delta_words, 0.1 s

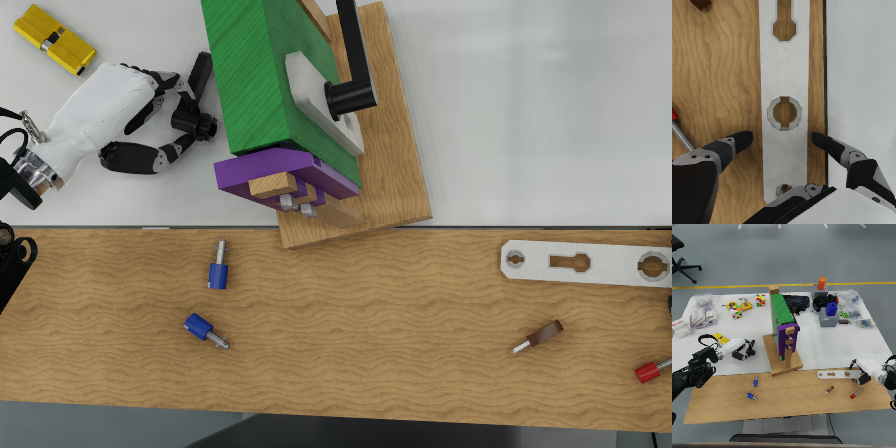R 147 834 24, -26 96 5, 7 -3 100, 47, tips -3 102 205, -4 169 213, -13 120 143, -34 125 144, -52 130 146. L -336 842 183, 63 78 -3, 30 -20 93, 23, tips 11 114 205, 12 157 210, 20 119 144, 41 125 145, 59 131 146. Camera 859, -21 97 8, 98 21 0

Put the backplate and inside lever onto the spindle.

R left 1 down 5 away 1 tipaway 0 open 7t500500500i500500500 L right 0 close 23t500499500i500500500m500500500
